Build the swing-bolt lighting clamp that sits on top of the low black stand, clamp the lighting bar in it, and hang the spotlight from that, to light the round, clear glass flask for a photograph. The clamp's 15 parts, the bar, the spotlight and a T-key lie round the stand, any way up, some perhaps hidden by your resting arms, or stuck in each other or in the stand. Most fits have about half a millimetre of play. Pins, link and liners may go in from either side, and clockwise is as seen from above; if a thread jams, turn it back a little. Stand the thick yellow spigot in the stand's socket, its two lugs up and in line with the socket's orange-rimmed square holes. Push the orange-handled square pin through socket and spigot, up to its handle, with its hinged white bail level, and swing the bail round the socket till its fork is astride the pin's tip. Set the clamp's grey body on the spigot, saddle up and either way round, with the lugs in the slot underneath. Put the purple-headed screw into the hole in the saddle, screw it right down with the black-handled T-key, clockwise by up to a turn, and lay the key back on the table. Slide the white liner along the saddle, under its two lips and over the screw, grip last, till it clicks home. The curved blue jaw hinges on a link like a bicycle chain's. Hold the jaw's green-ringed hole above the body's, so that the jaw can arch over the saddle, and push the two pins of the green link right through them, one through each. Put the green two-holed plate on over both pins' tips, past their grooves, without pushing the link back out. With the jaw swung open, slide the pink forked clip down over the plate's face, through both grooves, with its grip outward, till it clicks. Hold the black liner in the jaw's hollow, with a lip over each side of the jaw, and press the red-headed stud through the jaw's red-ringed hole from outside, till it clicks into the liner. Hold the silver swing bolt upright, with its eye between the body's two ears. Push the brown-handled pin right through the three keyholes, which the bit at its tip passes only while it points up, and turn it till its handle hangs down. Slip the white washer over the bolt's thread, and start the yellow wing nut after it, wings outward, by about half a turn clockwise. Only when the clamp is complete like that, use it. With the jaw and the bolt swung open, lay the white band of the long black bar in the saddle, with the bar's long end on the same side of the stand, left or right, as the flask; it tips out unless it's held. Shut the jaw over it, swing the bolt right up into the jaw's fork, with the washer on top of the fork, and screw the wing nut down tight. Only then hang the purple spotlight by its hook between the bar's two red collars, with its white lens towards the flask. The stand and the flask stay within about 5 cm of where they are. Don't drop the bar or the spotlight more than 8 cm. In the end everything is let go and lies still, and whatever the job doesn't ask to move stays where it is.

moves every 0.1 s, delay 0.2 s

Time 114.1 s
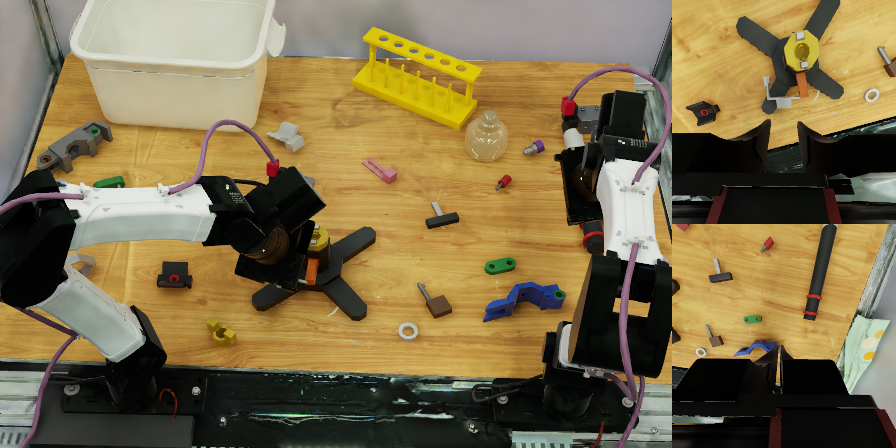C550 R592765481493583556599499514000 L483780461520583551595496469042

L504505509504494496500
L503503509504495497500
L503500508504495498500
L503497508504496498500
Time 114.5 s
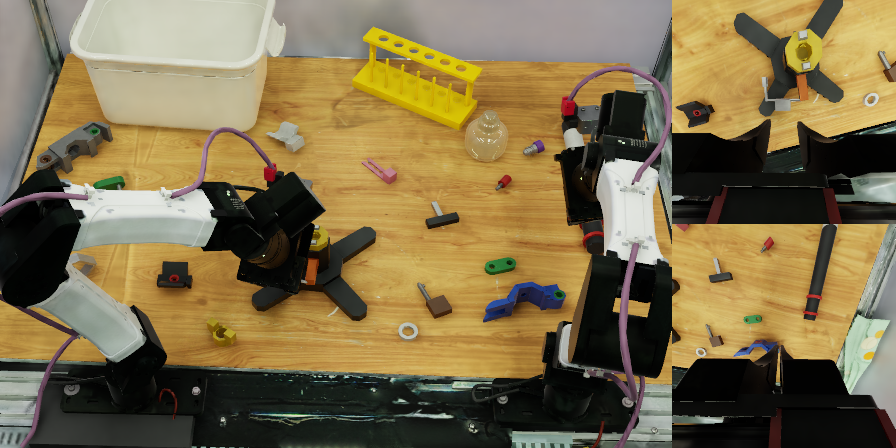C550 R592765481493583556599499514000 L484782461521583552596494471042

L502497508504496498500
L502496508504497498500
L501496508504497499500
L501497506503498499500
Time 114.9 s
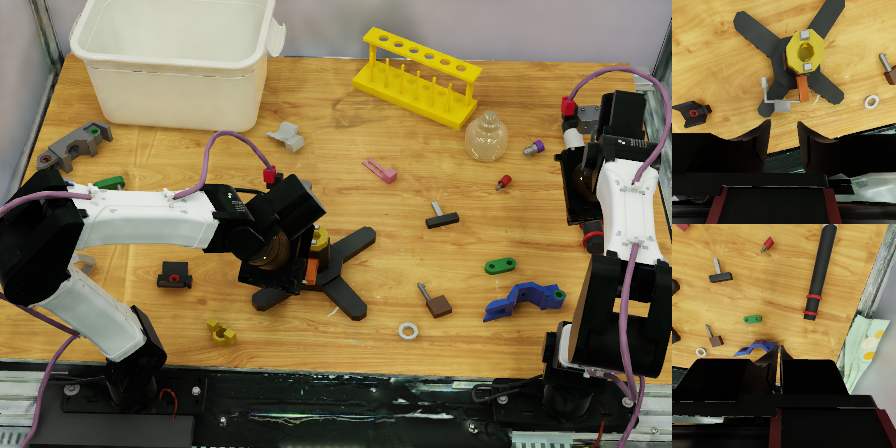C550 R592765481493583556599499514000 L484782461521582553596493473042

L500497505
L500498503
hold
hold
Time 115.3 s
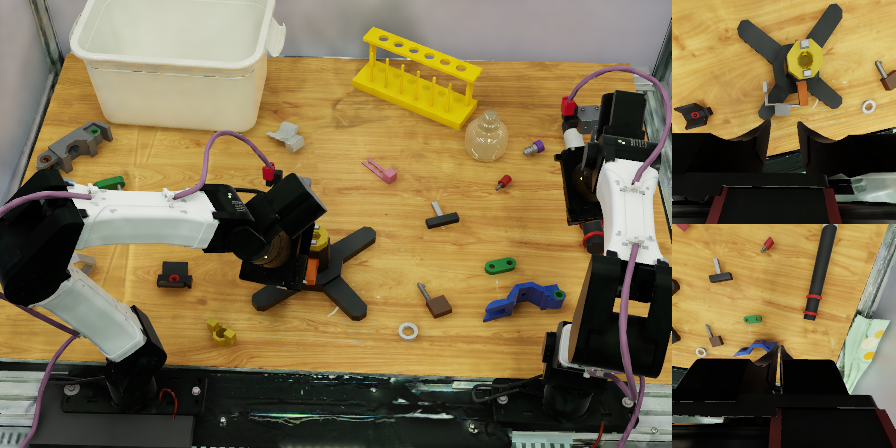C550 R592765481493583556599499514000 L485782463520581555596493474042

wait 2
L500505502500501500500
L500510504501502500500
L500513504501503501500
L500515503500504502500
L502510502500504502500
